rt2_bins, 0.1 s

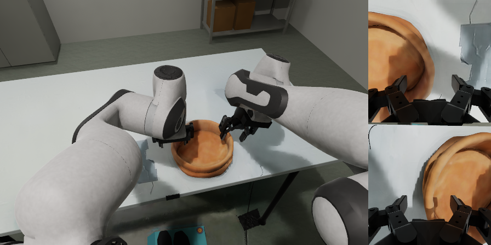R 693 -252 70, -4 28 -96, 10 96 27, 70. L 703 -33 90, 10 -2 -99, 8 100 -1, 73. Camera 198 46 756, 66 -15 -74, -23 -97 0

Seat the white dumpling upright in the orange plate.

0 129 126 134 127 127 128 0 128 138 134 128 127 127 1
